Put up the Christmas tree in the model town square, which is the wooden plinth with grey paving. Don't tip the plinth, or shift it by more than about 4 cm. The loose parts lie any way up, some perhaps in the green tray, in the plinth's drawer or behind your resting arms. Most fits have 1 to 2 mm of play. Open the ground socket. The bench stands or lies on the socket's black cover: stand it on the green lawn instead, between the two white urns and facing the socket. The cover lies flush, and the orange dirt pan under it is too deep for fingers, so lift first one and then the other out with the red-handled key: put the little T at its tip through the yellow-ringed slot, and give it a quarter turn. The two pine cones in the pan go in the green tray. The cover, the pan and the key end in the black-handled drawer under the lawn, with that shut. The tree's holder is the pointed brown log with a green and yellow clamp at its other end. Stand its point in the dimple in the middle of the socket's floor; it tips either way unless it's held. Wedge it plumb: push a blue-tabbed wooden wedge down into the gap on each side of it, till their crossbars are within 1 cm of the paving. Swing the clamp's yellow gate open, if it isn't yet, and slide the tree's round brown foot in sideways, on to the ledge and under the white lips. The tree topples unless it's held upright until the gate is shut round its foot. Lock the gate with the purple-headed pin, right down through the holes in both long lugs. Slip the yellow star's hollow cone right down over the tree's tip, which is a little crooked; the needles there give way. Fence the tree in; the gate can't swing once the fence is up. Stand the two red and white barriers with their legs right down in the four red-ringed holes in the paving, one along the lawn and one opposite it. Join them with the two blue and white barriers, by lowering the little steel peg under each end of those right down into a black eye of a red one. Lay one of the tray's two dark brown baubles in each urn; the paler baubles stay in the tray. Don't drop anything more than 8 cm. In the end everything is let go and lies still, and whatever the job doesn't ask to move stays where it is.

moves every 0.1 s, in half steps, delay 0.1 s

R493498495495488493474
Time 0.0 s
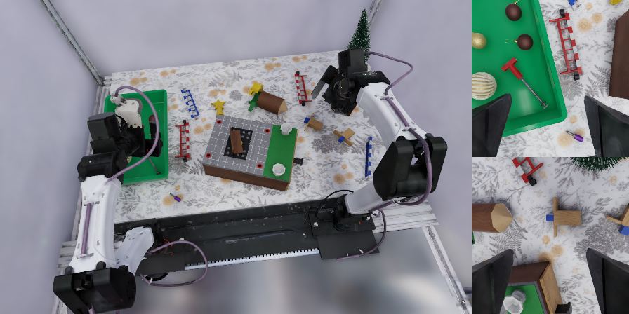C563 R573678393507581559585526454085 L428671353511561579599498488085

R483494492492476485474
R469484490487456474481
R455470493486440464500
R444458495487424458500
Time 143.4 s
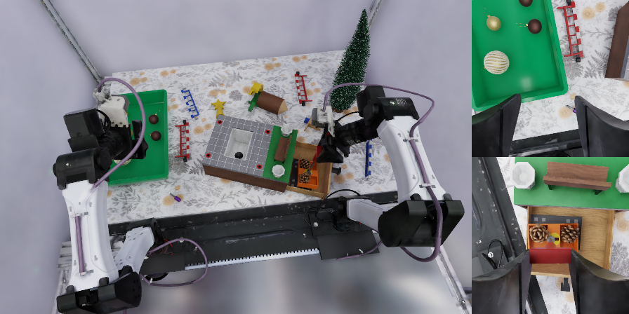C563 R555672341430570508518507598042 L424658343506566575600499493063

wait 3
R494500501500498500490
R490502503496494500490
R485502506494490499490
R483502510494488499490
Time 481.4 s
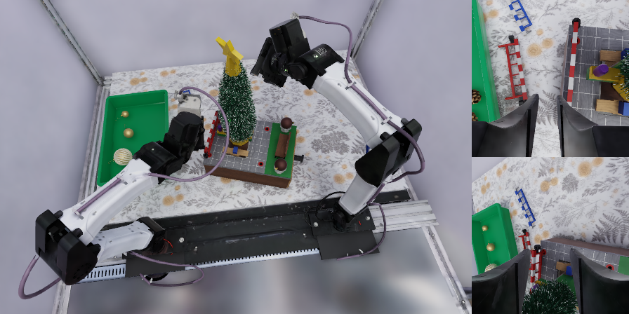C563 R514646395469565569589546497047 L462673365503562578600503494022

R516522466482460468500 L431556538392482507527
R516514482488474478500 L436568549407482501520
R515504494495486487500 L441582559417480500500
R516502500499492494500 L451606539432486500500
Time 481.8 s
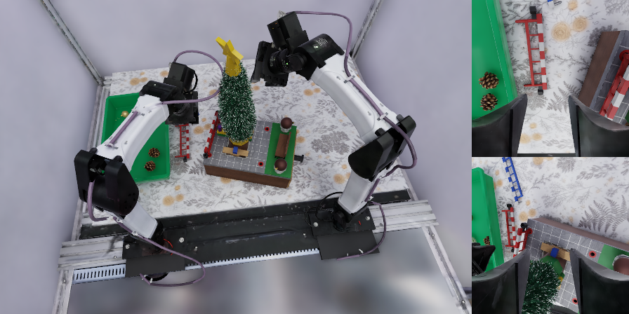C563 R514648391466572560593537508047 L451682380492590543600505506049

R514502502499496494500 L461618522441490501500
R514502504 L479600510464496500500
R514500504 L490572519484500498500
R514500504 L496534516496502500500
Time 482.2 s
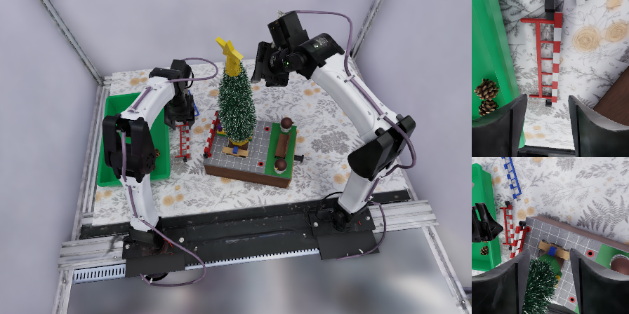C563 R514648391466573560593536509047 L446701384490598519599508511049

R514500504 L497512512
R512500503 L496504504
R508502503 L496506498
R504502500 L495506495
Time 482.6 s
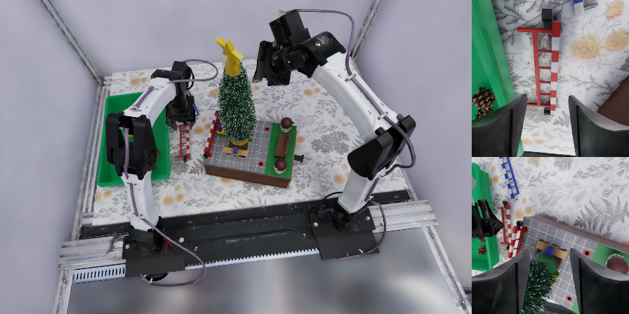C563 R516648392467573559593535510047 L446702386490597521599507510049

L495506493
L495504493
L495504493
L495504495
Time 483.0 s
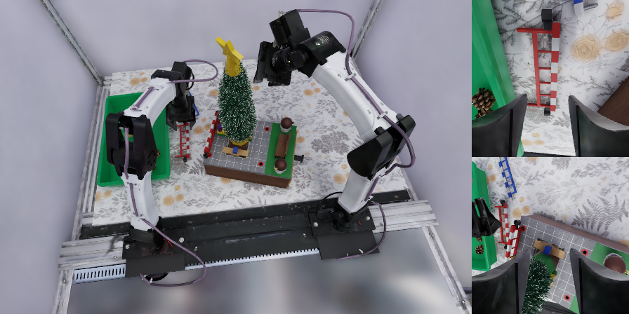C563 R516648392467574559594534510047 L446702386490597521599508510049

L496504496
L496502496
L498502496
L498502496
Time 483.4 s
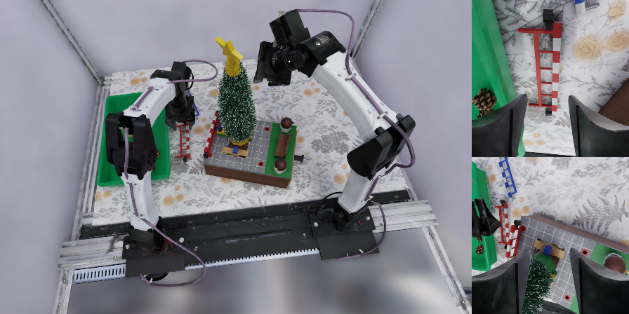C563 R516648392467574559594534510047 L445702386490597521599508509049

L498502496
L500502496
L500502498
hold
hold
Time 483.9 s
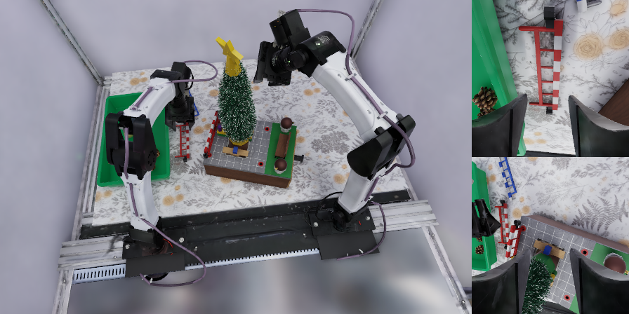C563 R516648392467574559594534510047 L445702385490597520599508509049

hold
hold
hold
hold
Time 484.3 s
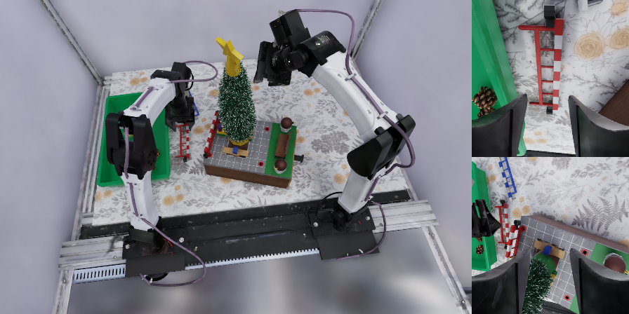C563 R516648392467574559594534510047 L445702385490598520599508509049

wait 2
L500522514500500496500
L501546528503500494500
L498566532
L494576534502500496500
L493566521502500500500
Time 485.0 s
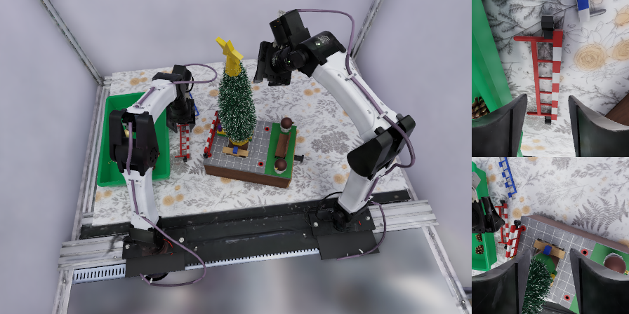C563 R516648392467574559594534510047 L445710388491598518599507510049

L494556513
L496536504502500500500
L496520498500500502500
L496508500
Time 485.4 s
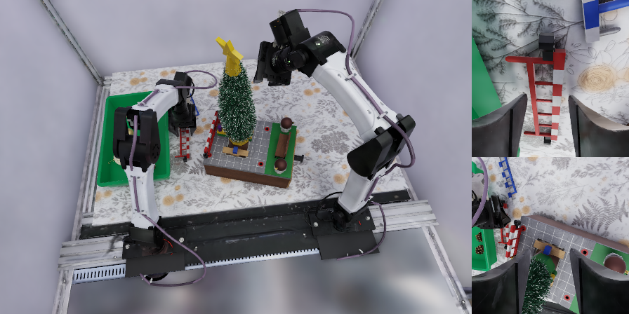C563 R516648392467574559594534510047 L444717388491598516599507510049

L496506500
L496506500
L496504500
L496506500
L496506500
L496506500
L498504500
hold
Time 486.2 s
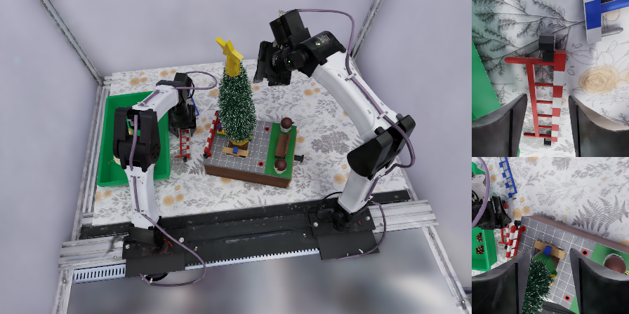C563 R516648392467574559593534510047 L444717388491598516599507510049

hold
hold
hold
hold
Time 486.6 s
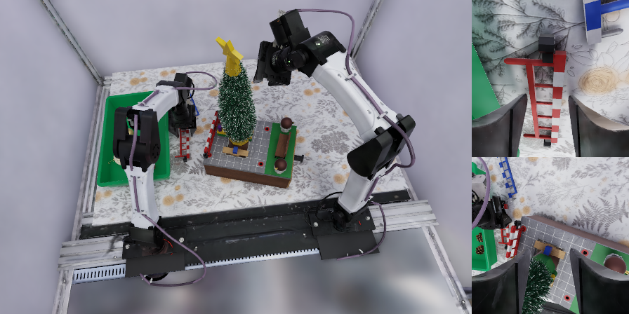C563 R516648392467574559593534510047 L444717388491598517599507510049

L498502500
L500504498
L500504498498500500460
L500504498498500500460
L500502498498500500461
L500502498498500500466
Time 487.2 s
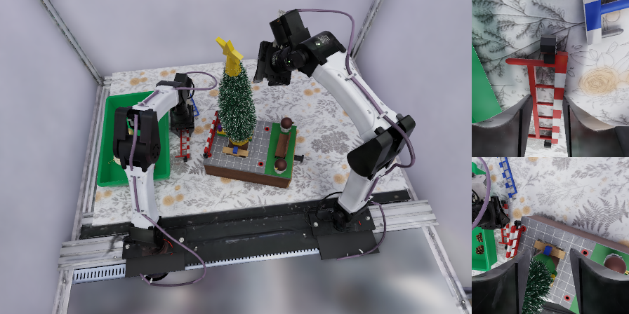C563 R516648392467574559593534510047 L444718388491598516599507510034

L500502498498500500466
L500502498498500500466
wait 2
L503488492
L508472485496500502490
L508458483
L508444483
L509432491
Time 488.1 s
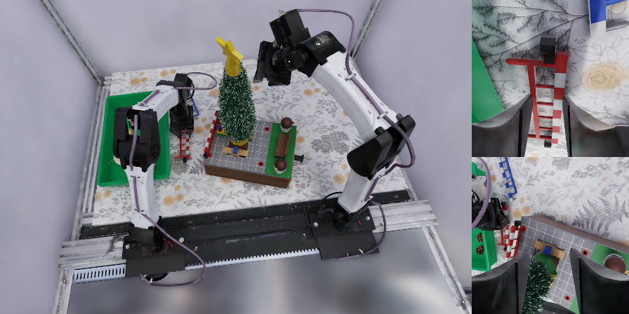C563 R516648392467574559593534510047 L444717385491599512599508510034

L512422503508500499490
L511430507510500499490
L511442507510500499490
L509448505510500499490
